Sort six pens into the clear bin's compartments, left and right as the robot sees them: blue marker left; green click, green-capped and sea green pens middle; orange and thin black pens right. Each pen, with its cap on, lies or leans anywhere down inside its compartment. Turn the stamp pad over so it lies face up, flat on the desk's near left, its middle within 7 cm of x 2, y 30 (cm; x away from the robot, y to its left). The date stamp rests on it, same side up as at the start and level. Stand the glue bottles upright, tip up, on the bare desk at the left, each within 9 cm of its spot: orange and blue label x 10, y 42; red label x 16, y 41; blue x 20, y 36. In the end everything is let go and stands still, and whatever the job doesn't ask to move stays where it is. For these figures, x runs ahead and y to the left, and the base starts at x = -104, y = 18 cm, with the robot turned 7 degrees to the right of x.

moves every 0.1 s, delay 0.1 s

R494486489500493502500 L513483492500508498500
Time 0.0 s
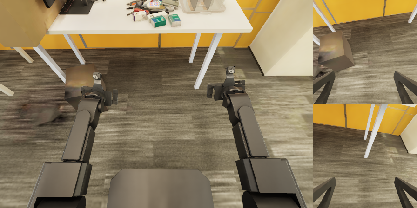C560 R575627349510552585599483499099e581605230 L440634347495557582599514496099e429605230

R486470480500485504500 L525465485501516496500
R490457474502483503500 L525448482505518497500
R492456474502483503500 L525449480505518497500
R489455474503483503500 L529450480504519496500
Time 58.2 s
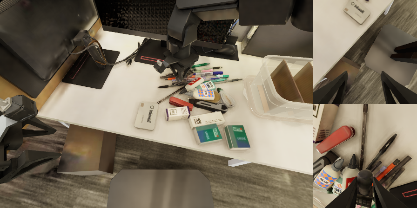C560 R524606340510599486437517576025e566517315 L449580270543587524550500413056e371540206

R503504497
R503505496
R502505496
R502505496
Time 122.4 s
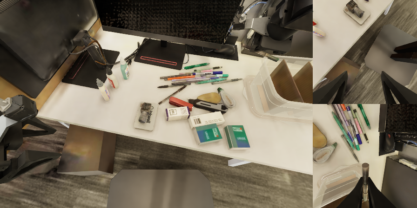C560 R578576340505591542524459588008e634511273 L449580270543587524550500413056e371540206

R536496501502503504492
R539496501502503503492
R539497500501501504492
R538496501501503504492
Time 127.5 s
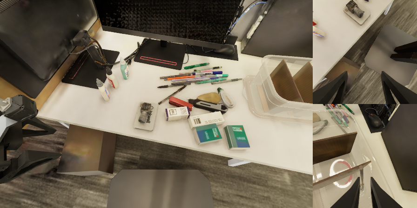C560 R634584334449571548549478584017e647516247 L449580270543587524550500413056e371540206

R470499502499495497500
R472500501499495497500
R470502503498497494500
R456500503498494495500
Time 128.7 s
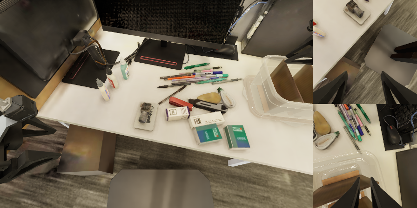C560 R603582338461584539535474590017e645516253 L449580270543587524549500413056e371540206

R465507500497494497500
R468507498497494497500
R469509500496497494500
R457508501496494493500
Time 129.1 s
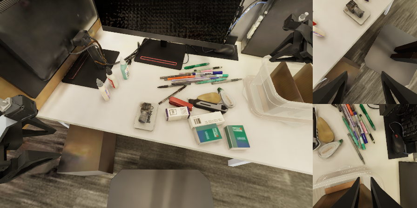C560 R592583339466587535530475592017e642517260 L449580270543587524549500413056e371540206

R466505500498493496500
R470506501498494496500
R472510502497497493500
R458511502496494493500e480510534
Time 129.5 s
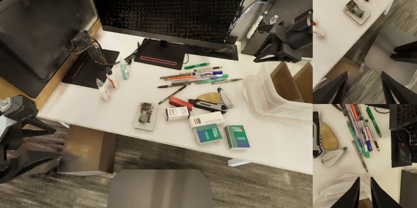C560 R580585341473592530524476594017e638518270 L449580270543587524549500413056e371540206

R468508499497494496500e486509523
R471511501498496497500
R472518500496497493500
R457520499495493493500
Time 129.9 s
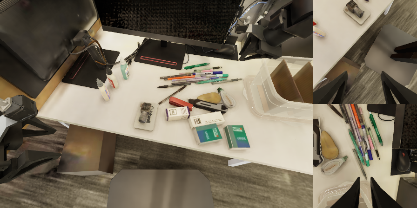C560 R570586343479594528518475595017e633519278 L449580270543587524549500413056e371540206

R469517497496494495500
R476516498496496495500
R475518499495498492500
R461520501495495492500
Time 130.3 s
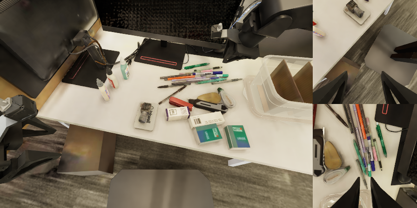C560 R557590343487597523510478597017e623521289 L449580271543587524549500413056e371540206

R471515500497495495500e476512522
R478515501496498495500e477512519
R476518502496499493500
R461519503496495492500
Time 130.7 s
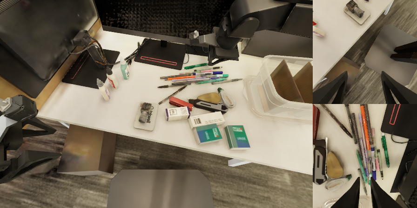C560 R547593344493598520504481598017e614523297 L449580270543587524549500413056e371540206

R471516499496496495500
R478516502497498494500
R478518503496498492500
R463520503495496491500
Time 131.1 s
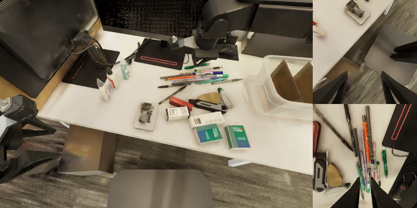C560 R536596345501599516498484599017e602524305 L449580270543587524549500413056e371540206

R473515501497497494500e462497517
R478516502497498495500e464494513
R481514506498498491500
R465511509499496490500
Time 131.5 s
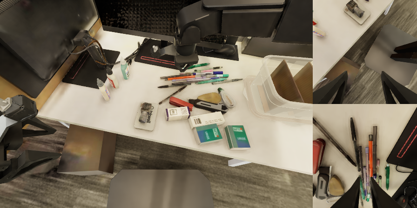C560 R525602345509599511492490599017e587524311 L449580270543587524549500413056e371540206

R473509503498497494500
R481515505499499495500e463497506
R489520506498500494500e463498505
R484518506499498493500
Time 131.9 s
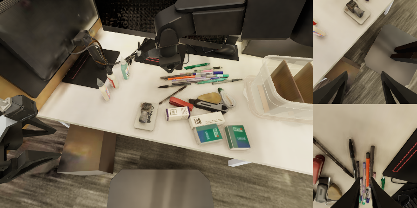C560 R515606346516598508487494599017e571523315 L449580270543587524549500413056e371540206

R485510504500499497500
R496514503
R503518502e490504500
R503521500e489506500
